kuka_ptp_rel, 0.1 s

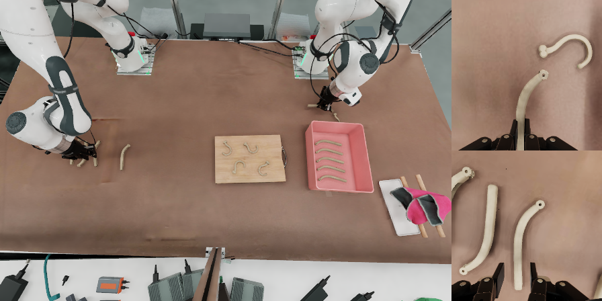R joints 16 30 -25 -119 22 146 137, 580 -616 41, 0 0 -100, -32 95 -1, 35. L joints 9 -7 -14 -169 -8 155 -86, 288 509 52, -13 1 -99, 99 -3 -13, 11. Camera 839 27 932, -32 0 -95, -1 100 0

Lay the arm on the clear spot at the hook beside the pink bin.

L: PTP_REL {A1 0.17, A2 0.57, A3 0.15, A4 0.09, A5 0.40, A6 0.48, A7 -0.30}
L: GRIP(0.5)
